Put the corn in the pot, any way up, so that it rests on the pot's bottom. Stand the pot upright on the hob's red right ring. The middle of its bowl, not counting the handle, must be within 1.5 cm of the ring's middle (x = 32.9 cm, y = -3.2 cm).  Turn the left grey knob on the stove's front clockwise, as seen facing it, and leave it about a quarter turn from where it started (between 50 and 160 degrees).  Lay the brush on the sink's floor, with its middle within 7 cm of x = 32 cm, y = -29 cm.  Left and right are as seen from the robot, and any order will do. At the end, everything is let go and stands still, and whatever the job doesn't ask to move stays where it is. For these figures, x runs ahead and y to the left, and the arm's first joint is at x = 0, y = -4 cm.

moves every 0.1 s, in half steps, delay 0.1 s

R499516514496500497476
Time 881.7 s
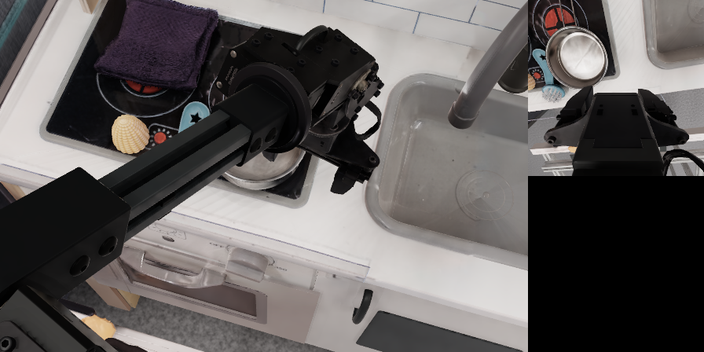C566 R509623311498600507412495546056

R497528530496498497476
R494532531494498499486
R492522521
R496518522
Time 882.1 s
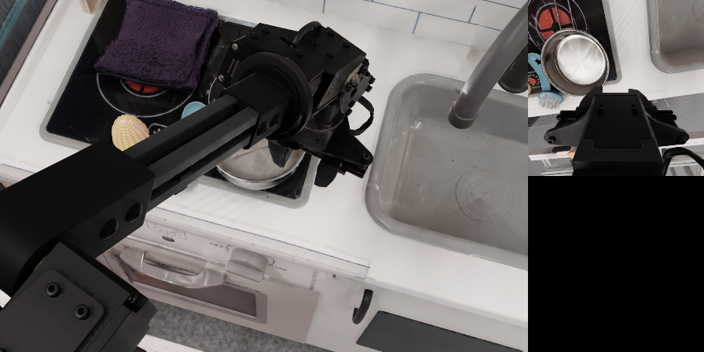C566 R508627313499600503412497546033

R498518522498498498500
R496518522
R494514519496498499500
R495514517
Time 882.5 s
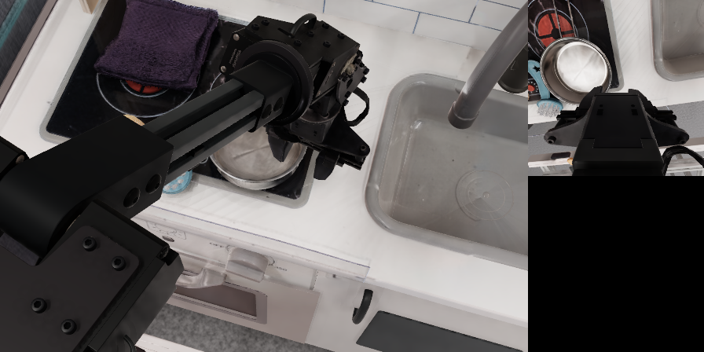C566 R508630315500600501411499546033

R495514517
R497514516498500500500
R497512516
R496510511
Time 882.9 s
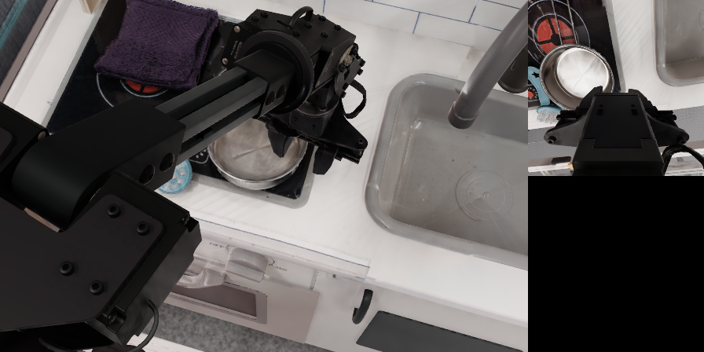C566 R508632317500600500411501546033

R496506509
R497502508
R495502507
R495502507
R497502508
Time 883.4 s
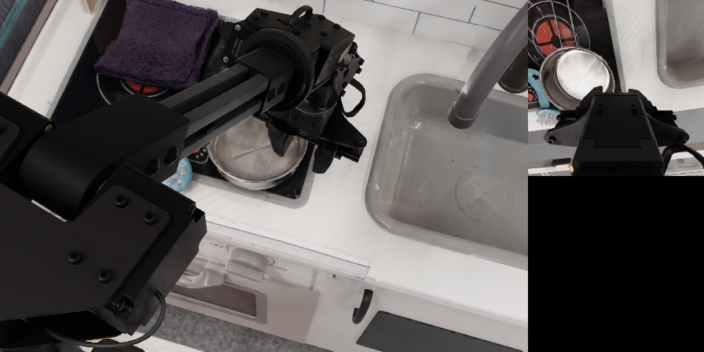C566 R508633318500600499411501546033

R497502504
hold
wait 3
R496522497
R493540495
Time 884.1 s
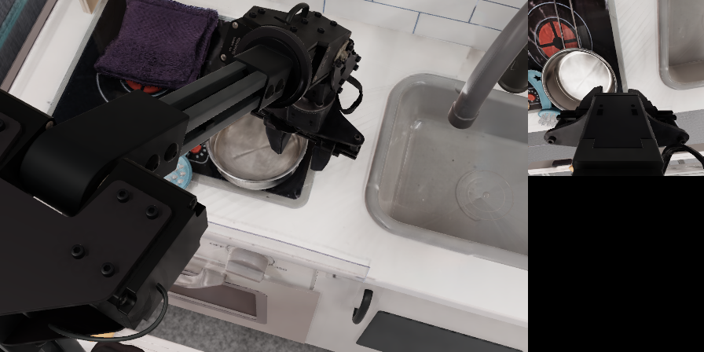C566 R508633319500600499411501546033

R492538490
R492532488
R495528495
R495518495498500502468
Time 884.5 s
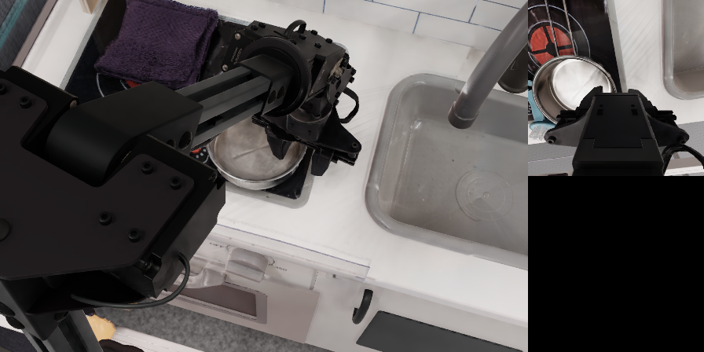C566 R508639320503600502411502545033

R495508493498498502468
R495502495498500502482
R495502495498500502494
R497504493498500502494
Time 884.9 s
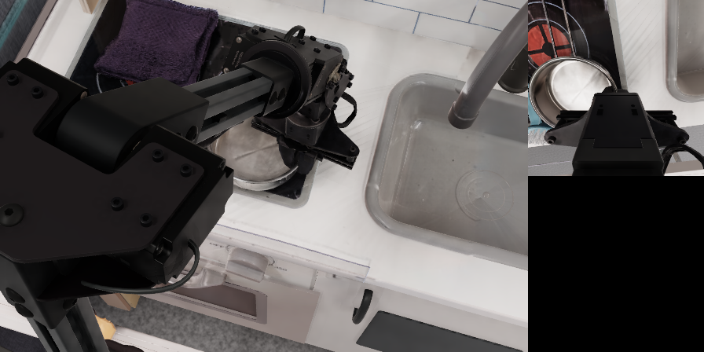C566 R508640320502600501411502545007

R495504493498500502494
R495480495
R497458495
R498466500
R505480505505500497494
R504492501
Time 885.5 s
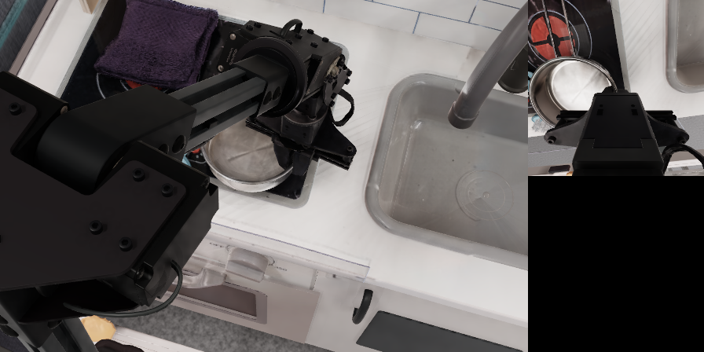C566 R507637318500600499411501545007

R504492503
R502492502
R502492502
R504494503
R502496502
hold
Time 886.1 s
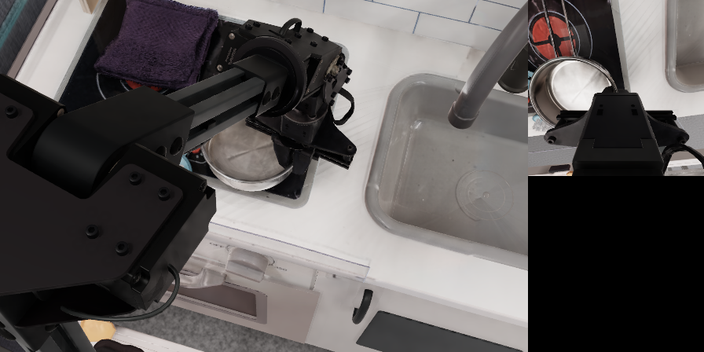C566 R507637318501600499411501545007

R500498524
R497500548
R497502558
R495510548
R495508538
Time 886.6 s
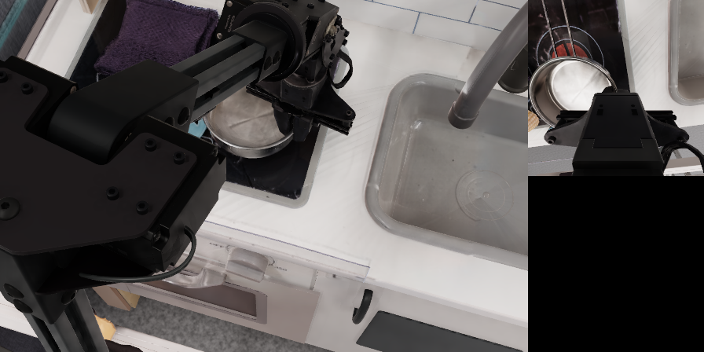C566 R507635327502600501411501546007

R497514528
R498518520
R499520514
R499518514
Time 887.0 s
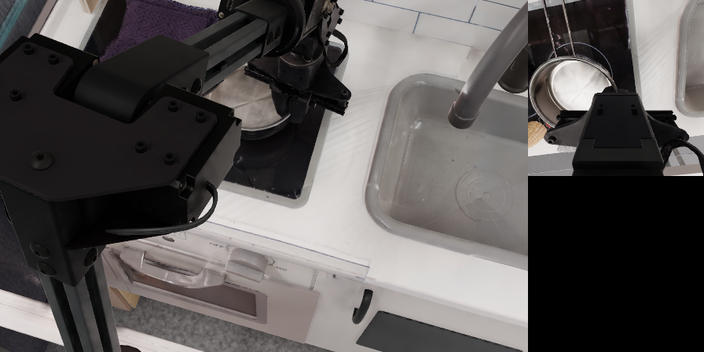C566 R506637332501600500411501545007

R500514510
R499516504
R500518502
R500522502
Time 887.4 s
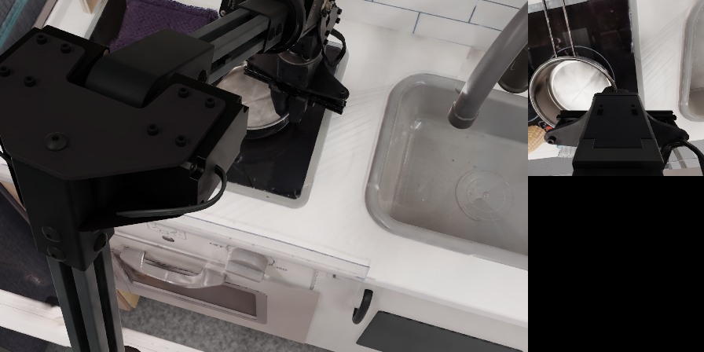C566 R506638333501600499411501545007

R500518502
R498512500500500500520
R498508502500500500520
R500508500500500502515
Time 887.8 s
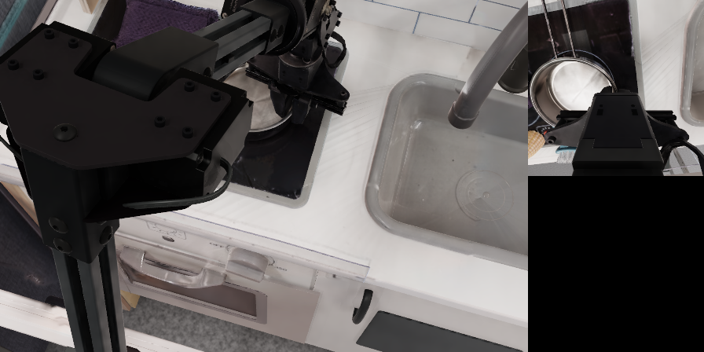C566 R507640333502600500411501545017

R498508500
R500508498
R500506498
R500504500
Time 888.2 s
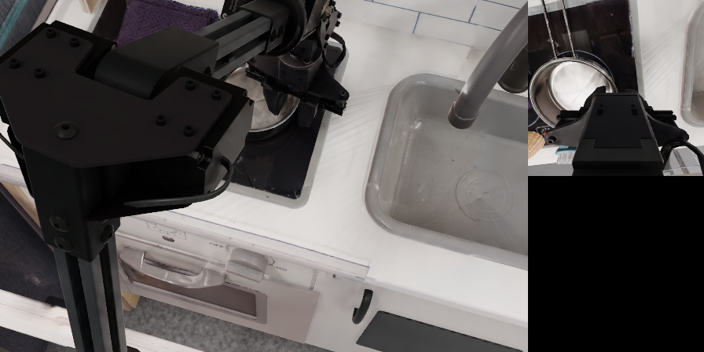C566 R507640333501600500411501545026

hold
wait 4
R502474502
R503446505
R494440501500496498500
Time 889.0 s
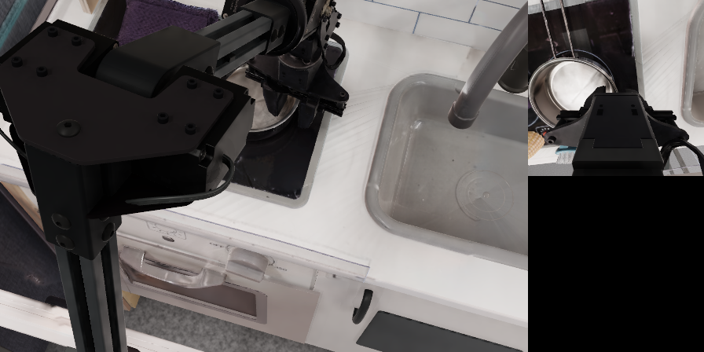C566 R506640333501600498411501545026

R487434504503492496500
R462458497502480498530
R442478493502468498530
R435488490502466498518
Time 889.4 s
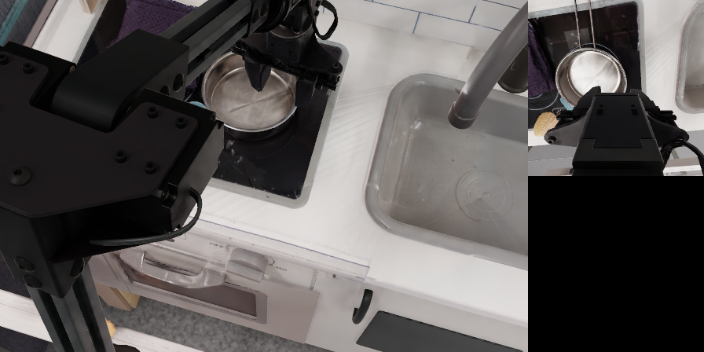C566 R502630334501600500408501539045

R432496485500466500500
R433496488500466500500
R433496488502466500500
R432496485502466500500
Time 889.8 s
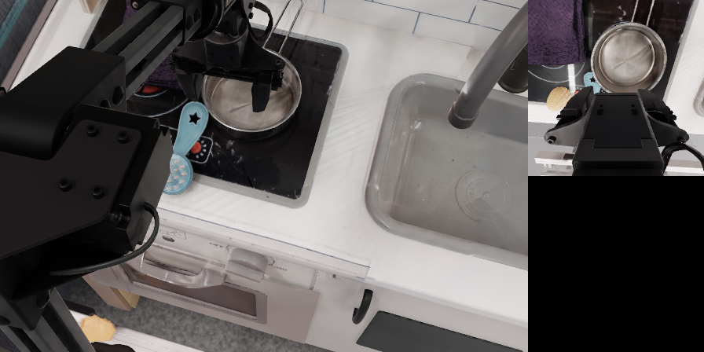C566 R489630331501600499401501517056

R432496485500468500500
R459496492500480498500
R463496493502482498500
R461496491502480500500
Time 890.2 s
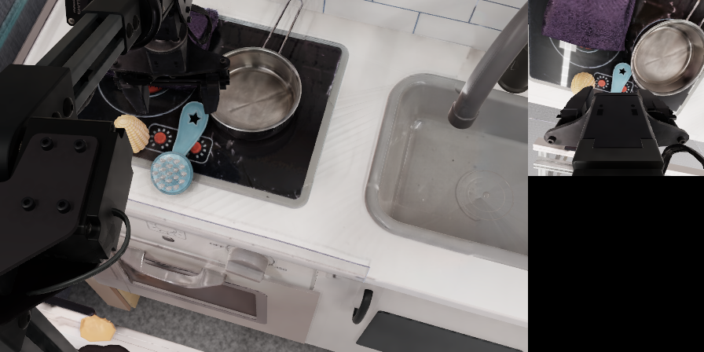C566 R478630329501600500400501500056

R459496490502478500500
R475498493500486500500
R481498494500490500500
R479496494500490500500
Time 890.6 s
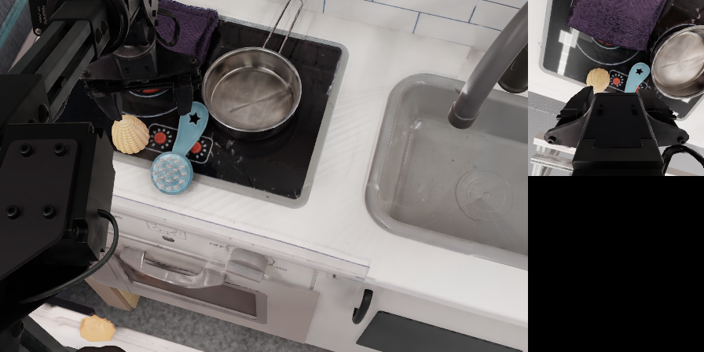C566 R472630328501600500401501490056

R479496494502488500500
R481496492502488500500
R483496495502490500500
R483496495500490500500
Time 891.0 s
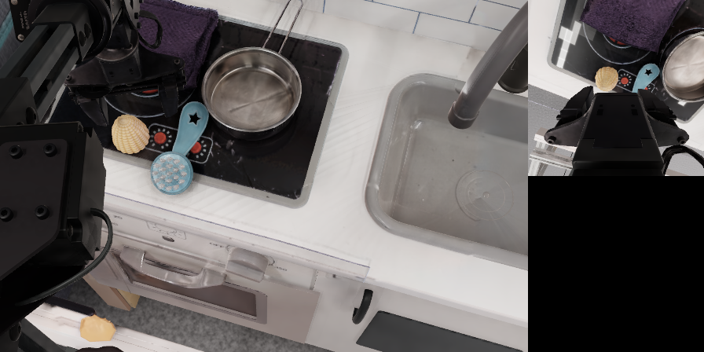C566 R469630327501600500401501484056

R483496495500490500500
R485496495502492500500
R492496497
R497496495
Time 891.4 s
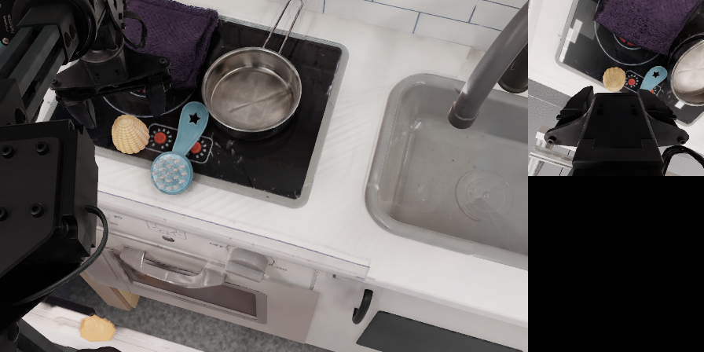C566 R466630327501600500402501480056

R498496498
R498496498
R498496498
hold
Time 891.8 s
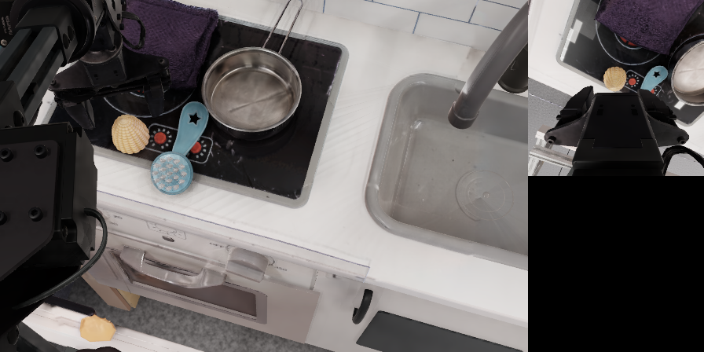C566 R466630326501600501402501479056

hold
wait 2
R498524500
R498546498
R499554496
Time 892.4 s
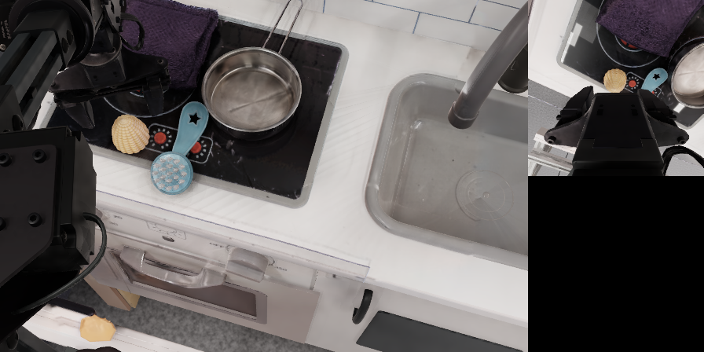C566 R466631327501600504402502478056

R499558492494500499500
R501544494
R499534496
R500520498496500499465
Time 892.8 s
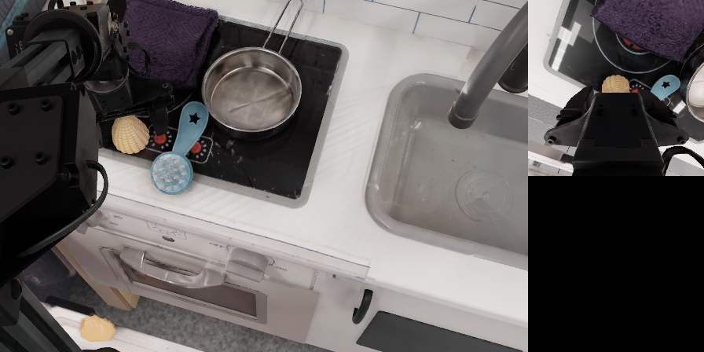C566 R466640327502600503403502478056

R500512498496502499465
R498506498498502500477
R498506498498500500490
R500504498498500502491
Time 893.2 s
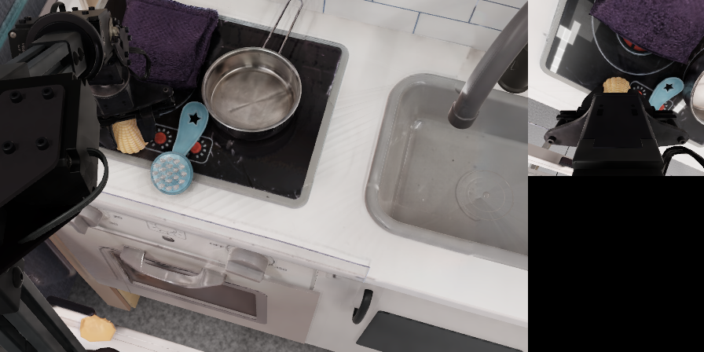C566 R466641326502600502403502477030

R500504498498502502492
R500504500498502500492
R506478501
R510452502
R515436507
R517428515506500501490
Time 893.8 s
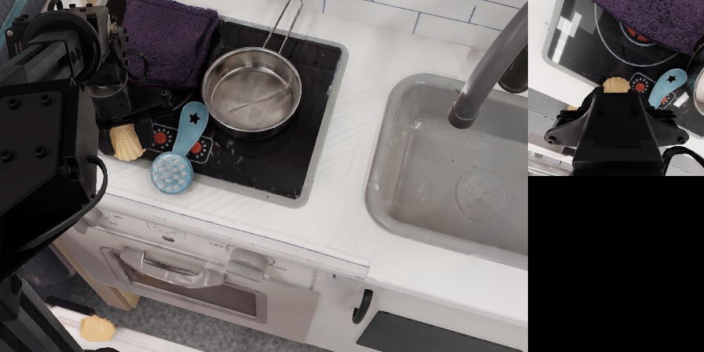C566 R465639324502600497403501477030

R518452513506502501490
R511478508506504501490
R508490503
R508490503
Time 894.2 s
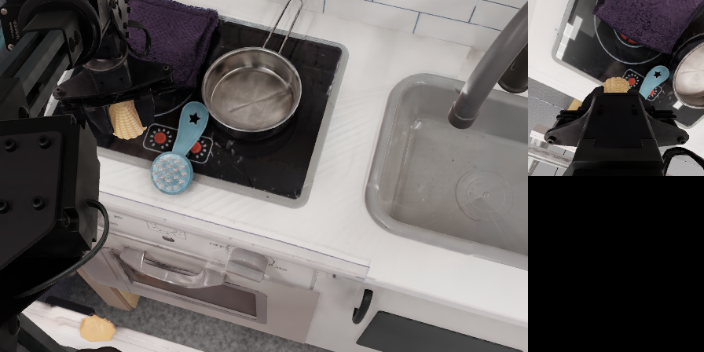C566 R467632326501600499403501477029

R506490503
R508490503
R506492503
R504496503
hold
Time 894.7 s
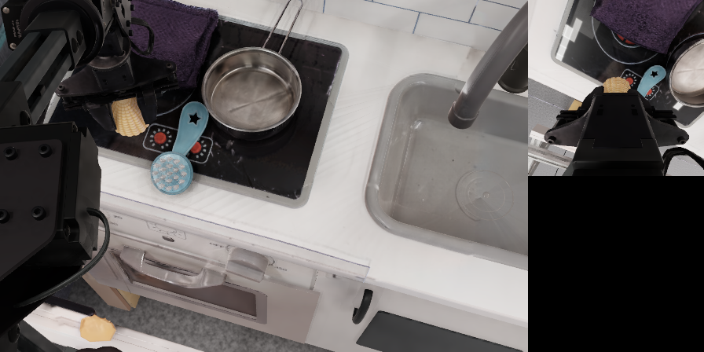C566 R467631326501600500403501477029

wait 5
R527500507500514500490
R556500518500530500490
R573502524498540500490
R573504522498540500490
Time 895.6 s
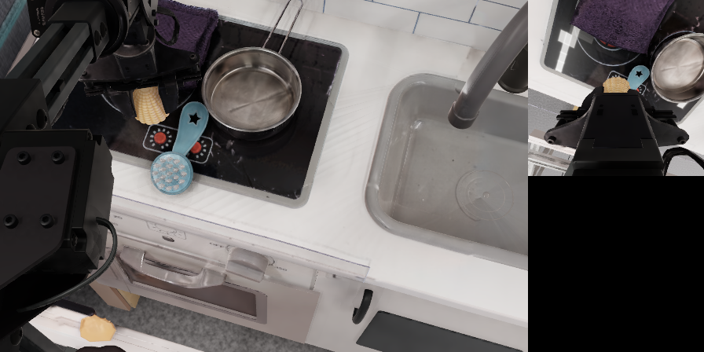C566 R472629328501600502401501484029

R572510519498540500490
R572510519496540499490
R567514521496540501490
R558520517498536502490
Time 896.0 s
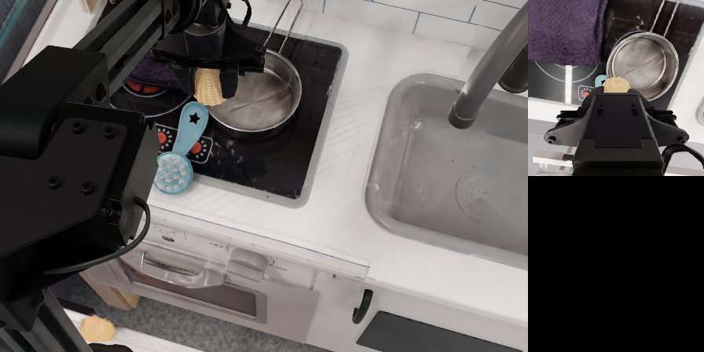C566 R488629334501600502401501514029

R537520507498524502490
R516528503498510500490
R506538501
R502540500
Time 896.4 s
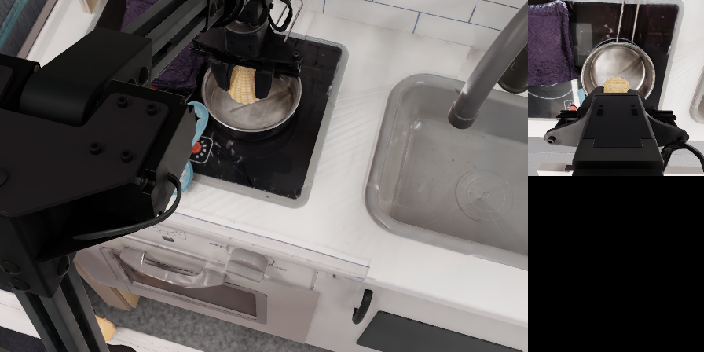C566 R495632336501600501404501527029

R500536498
R502530498
R503524496
R501524496
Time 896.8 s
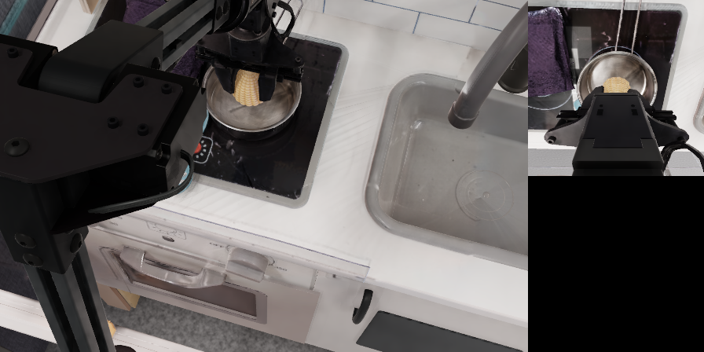C566 R496636337502600503404501527029

R501524496
R499526494
R499528494
R499522494496502501518
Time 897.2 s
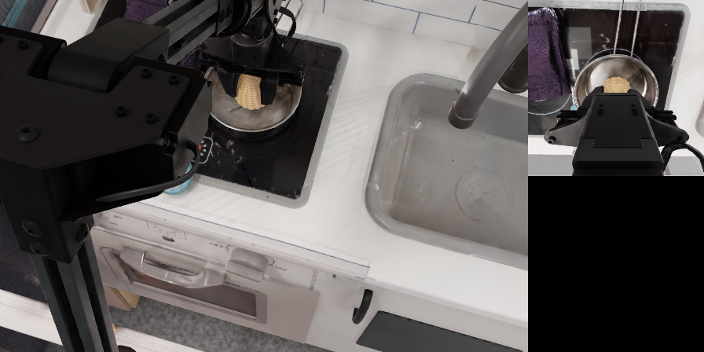C566 R496639338502600503404502527029

R497516493496502501518
R499510494498502502512
R499510494
R497512493
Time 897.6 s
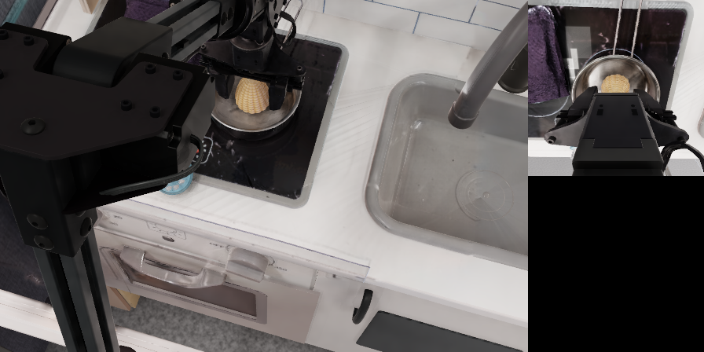C566 R496640338502600502404502527045

R499512494
R499508496
R498506498
hold
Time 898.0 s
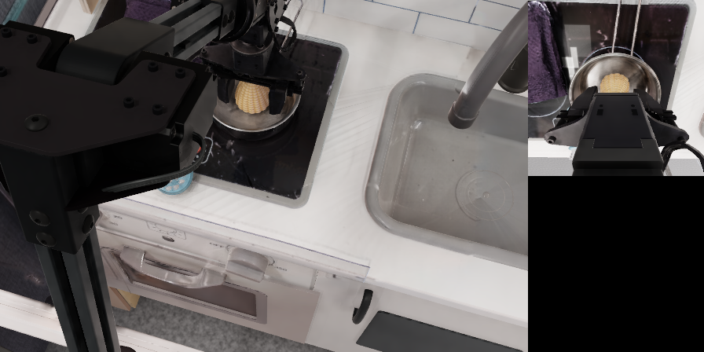C566 R496641337502600501404502528045

hold
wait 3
R502472500
R504444503
R502428500
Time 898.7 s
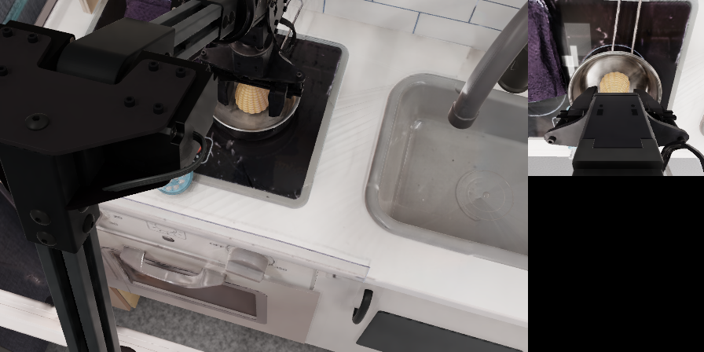C566 R496640336501600499404501528045

R500420502
R481448482505500497511
R464476463504502499511
R452494452502500498506
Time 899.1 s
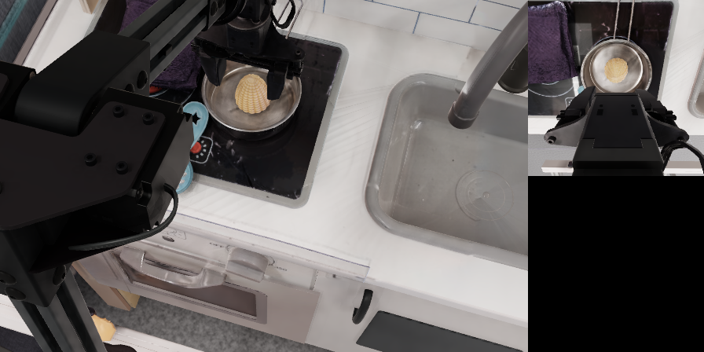C566 R495630335501600500404501529050

R448502454
R462500473
R470498476
R468500474
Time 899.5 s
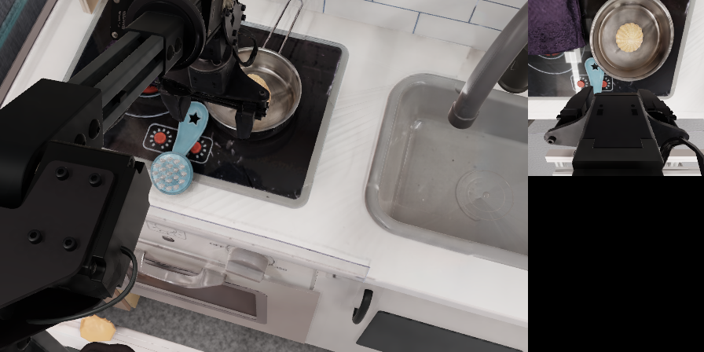C566 R487631325501600499405501531056

R465500471
R478496486
R481496490
R482498489
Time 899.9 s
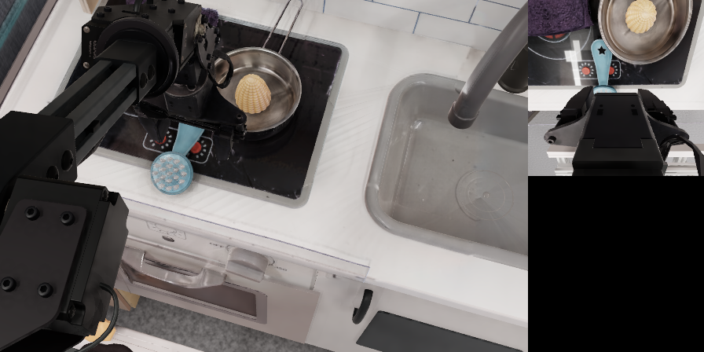C566 R483632321501600499405501530056

R480498486
R483496491
R483496491
R485496491
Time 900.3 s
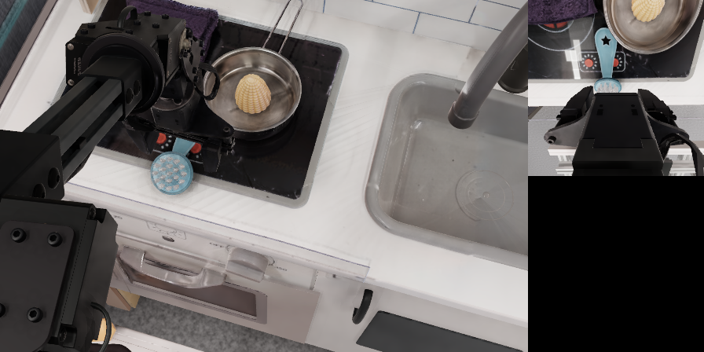C566 R480632318501600499405501531056

R485496493
R487496494
R491496496
R494496499
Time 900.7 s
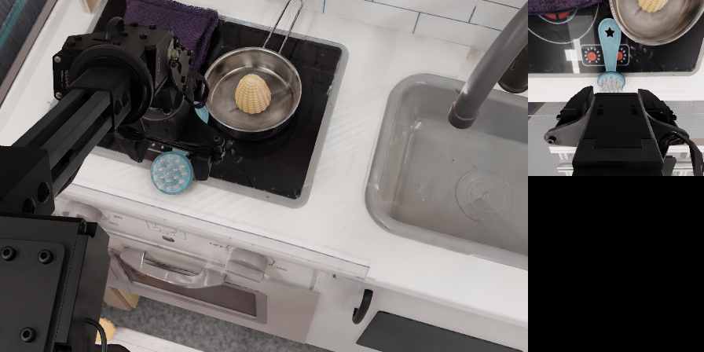C566 R478633316501600499405501530056

R494494501
R495494503
R496494501
R498496502
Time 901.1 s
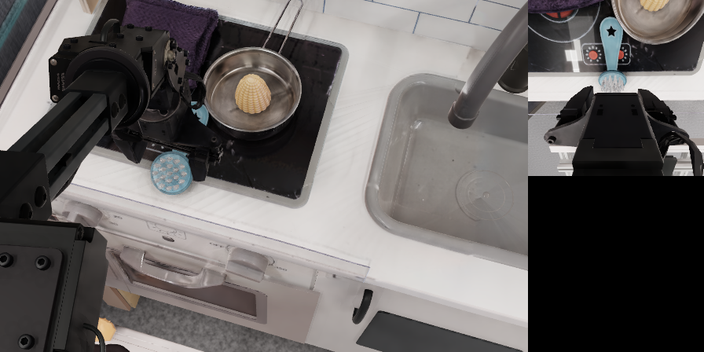C566 R478632316501600500405501530056

hold
hold
hold
R498520500
R498540500
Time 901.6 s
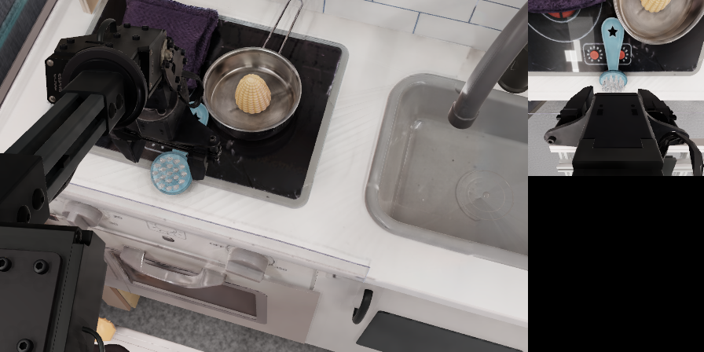C566 R478632316501600501404501529056

R497544495
R498546491494502501500
R497536493
R499530496
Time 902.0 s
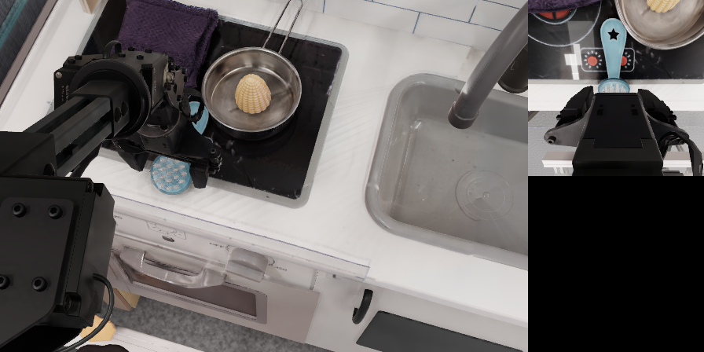C566 R477638317502600503404501529056

R498518498498500502473
R499510496498500502473
R499506496498500502484
R498504498498500502488
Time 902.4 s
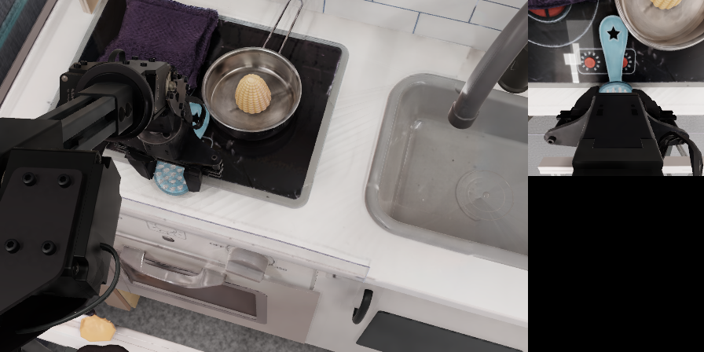C566 R478641316502600502404502530041

R498504498498500502488
R499504496498500502488
R507482495
R513460496
R523448494
R532442502
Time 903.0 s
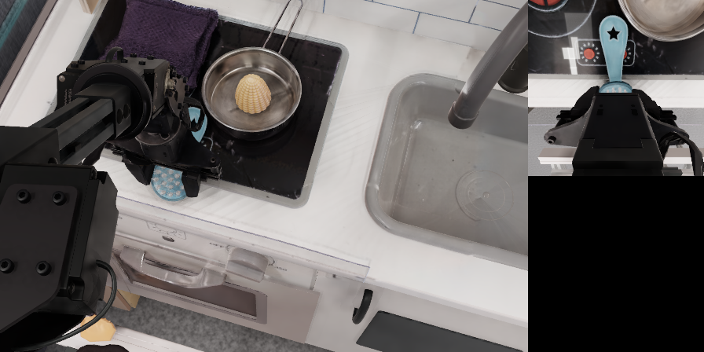C566 R478639314502600498404502528041

R536442503
R538440505504502499490
R528460505
R515480507507502497490
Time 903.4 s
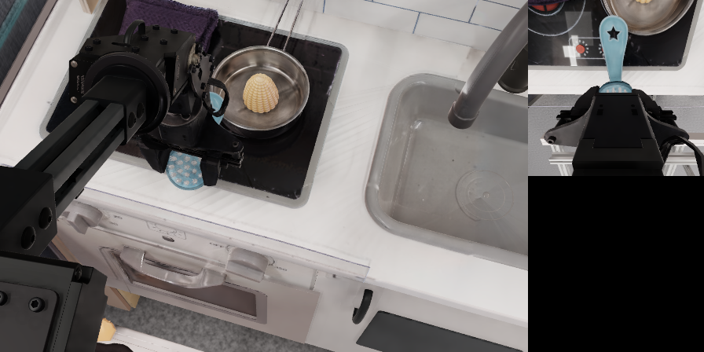C566 R482630313501600497404501529041

R508492501
R506492501
R506492501
R506492503
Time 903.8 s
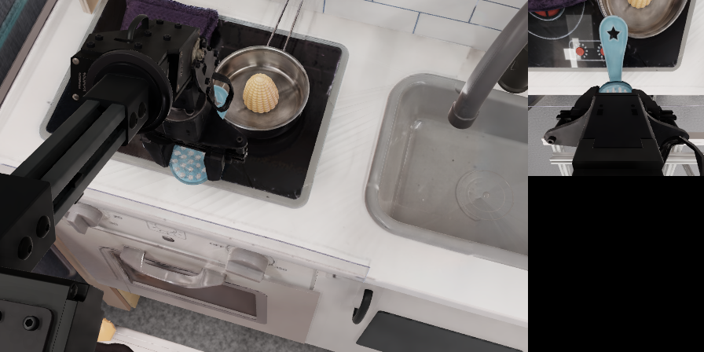C566 R483629314501600499404501529041

R506496501
R504496501
R504498503
hold
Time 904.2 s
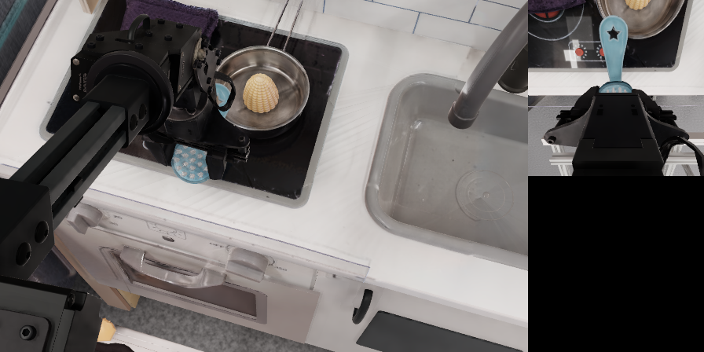C566 R484628314501600500405501530041

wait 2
R529504497
R556508494
R573510491
R571514491
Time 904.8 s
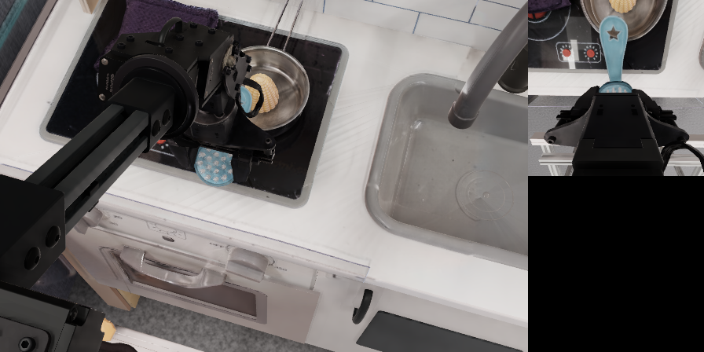C566 R491628313502600500404501527041

R571516491498506502490
R571514491498506502490
R572514493
R572516493
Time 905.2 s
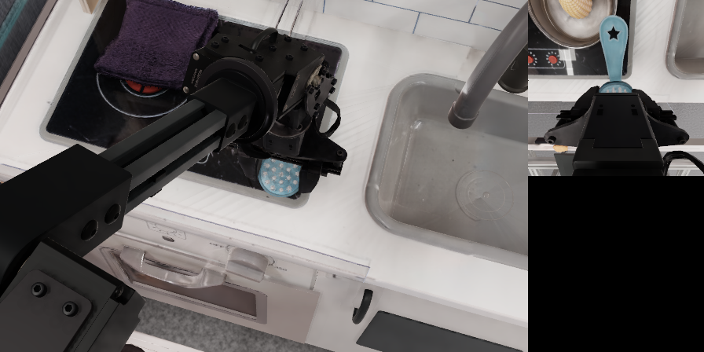C566 R505630311501600500404502528041

R570516493
R571516491
R571516491
R573516491
